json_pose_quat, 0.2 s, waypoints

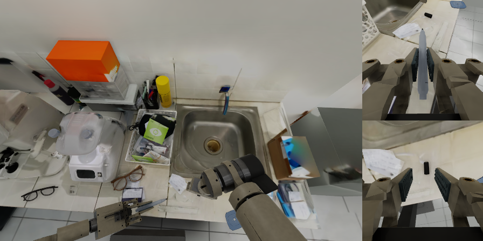R 477 -295 67, 0 0 -100, -29 -96 0, 35. L 422 -99 58, 27 -74 -61, -94 -34 0, 12. Camera 441 -234 729, 47 2 -88, 2 -100 -1
{"right": {"position": [0.477, -0.295, 0.067], "rotation": [0.001, -0.989, 0.147, 0.000], "gripper": 0.035}, "left": {"position": [0.422, -0.099, 0.058], "rotation": [0.253, 0.736, -0.515, 0.360], "gripper": 0.012}}

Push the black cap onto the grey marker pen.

{"right": {"position": [0.478, -0.301, 0.068], "rotation": [0.000, -0.994, 0.108, 0.000], "gripper": 0.039}, "left": {"rotation": [0.253, 0.735, -0.515, 0.360], "gripper": 0.003}}
